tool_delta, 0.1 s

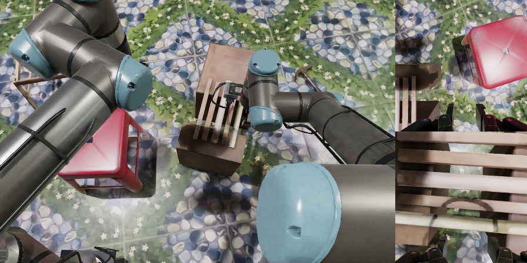R 158 882 399, 1 100 0, 18 0 98, 59. L -193 633 385, -1 100 0, -97 -1 24, 34. Camera 1156, -1 93 36, 100 1 0

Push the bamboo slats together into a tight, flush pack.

R499501519500500508501 L500500500
